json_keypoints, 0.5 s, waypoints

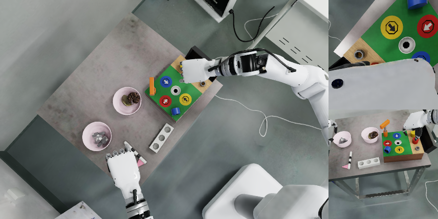R 559 -107 123, -8 11 -99, 64 77 3, 46, tips -40 118 191, -44 180 207, -50 121 152, -70 125 143, -91 131 136. L 509 250 205, 41 -23 -88, 76 -45 47, 25, tips 22 98 202, 22 159 213, 33 118 159, 55 122 155, 77 127 151. Camera 441 145 1001, 12 -11 -99, -69 -73 0
{"right": {"points": [568.7, -120.6, 241.5, 537.7, -132.5, 121.6, 579.9, -82.1, 123.8], "thumb": [-39.8, 118.0, 191.3], "index": [-43.7, 179.7, 207.3], "middle": [-50.0, 121.4, 152.0], "ring": [-70.2, 124.8, 143.0], "little": [-91.1, 130.6, 136.0]}, "left": {"points": [460.2, 277.6, 311.2, 526.5, 239.7, 215.9, 492.0, 260.1, 194.6], "thumb": [21.6, 97.8, 201.6], "index": [22.3, 159.4, 213.4], "middle": [33.0, 118.1, 159.2], "ring": [54.9, 121.9, 154.7], "little": [76.6, 126.6, 150.8]}}

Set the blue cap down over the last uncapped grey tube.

{"right": {"points": [562.1, -36.5, 225.6, 500.2, -19.6, 117.7, 541.4, 40.8, 128.8], "thumb": [-39.8, 117.4, 191.4], "index": [-43.6, 180.3, 207.2]}, "left": {"points": [460.2, 277.4, 311.0, 528.1, 238.8, 216.7, 490.5, 261.0, 193.4], "thumb": [21.6, 98.6, 201.5], "index": [22.3, 158.7, 213.3]}}
